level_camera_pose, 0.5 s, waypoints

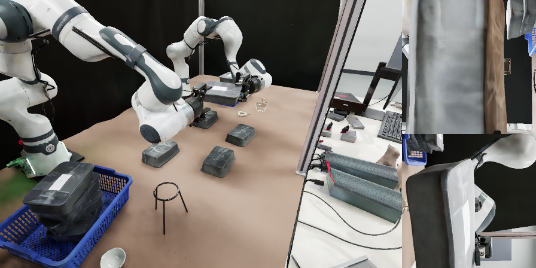R 33 318 825, 52 0 86, 2 -100 -1, 88. L 167 332 946, -61 -9 -79, -4 100 -8, 57. Camera 630, 0 51 86, 100 0 0
R508580456552500586502400499088 L542583487439491421496600492057

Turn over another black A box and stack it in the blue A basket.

R518584468548500588500400499088 L542583485438490422494600492018
